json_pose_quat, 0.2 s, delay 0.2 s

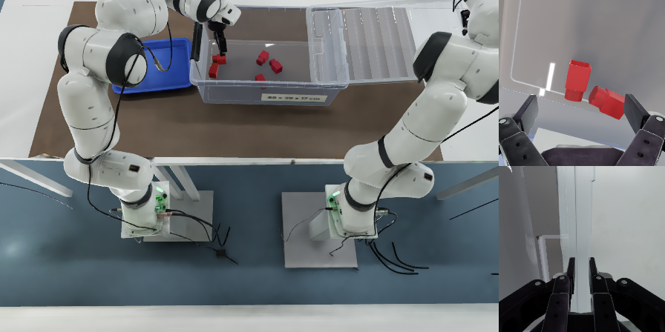R 549 -795 238, 0 -9 -100, 0 -100 9, 18. L 588 125 95, -2 1 -100, -96 -30 1, 89. Camera -306 4 1070, 36 -1 -93, 1 -100 1
{"right": {"position": [0.549, -0.795, 0.238], "rotation": [0.045, 0.999, 0.001, -0.001], "gripper": 0.018}, "left": {"position": [0.588, 0.125, 0.095], "rotation": [0.003, 0.805, -0.593, -0.008], "gripper": 0.089}}

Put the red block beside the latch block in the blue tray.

{"right": {"position": [0.548, -0.793, 0.239], "rotation": [0.045, 0.999, 0.001, -0.003], "gripper": 0.000}, "left": {"position": [0.590, 0.123, 0.035], "rotation": [0.002, 0.801, -0.598, -0.001]}}
